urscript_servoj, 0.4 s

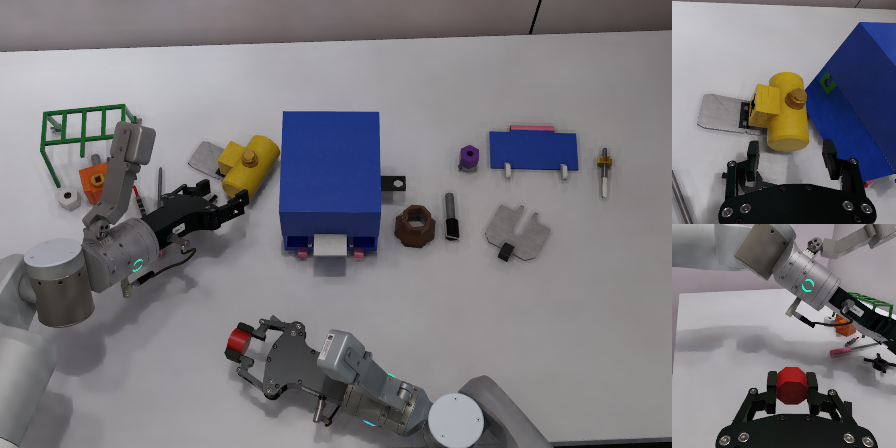R joints 17 25 -47 -87 28 -9 24, 453 55 75, 46 89 0, 89 -46 5, 26. L joints -46 28 45 -62 -62 34 -13, 660 77 55, 63 -63 -46, -50 -78 38, 59. Camera 114 -25 1039, 45 -4 -89, -9 -100 0
servoj([0.3020, 0.4442, -0.8272, -1.5207, 0.4811, -0.1571, 0.4249]) # right
rq_move(161) # right
servoj([-0.7945, 0.4818, 0.7906, -1.0849, -1.0737, 0.5904, -0.2310]) # left
rq_move(37) # left

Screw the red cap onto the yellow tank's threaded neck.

rq_move(255) # right
servoj([-0.8152, 0.4355, 0.8101, -1.0031, -1.0533, 0.5507, -0.2602]) # left
rq_move(35) # left
